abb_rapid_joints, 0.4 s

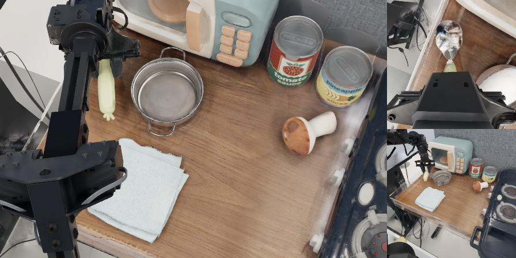R joints 29 46 -26 7 70 -2, 394 216 43, -1 0 -100, 44 -90 -1, 19. Camera 61 -58 770, 37 16 -91, 39 -92 0
MoveAbsJ [29.0,46.2,-26.2,6.5,70.0,-2.0], vmax, fine, tool0;
g_MoveTo 19.2;

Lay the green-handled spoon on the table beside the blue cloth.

MoveAbsJ [28.8,45.1,-25.9,6.2,70.0,-1.2], vmax, fine, tool0;
g_MoveTo 0.0;
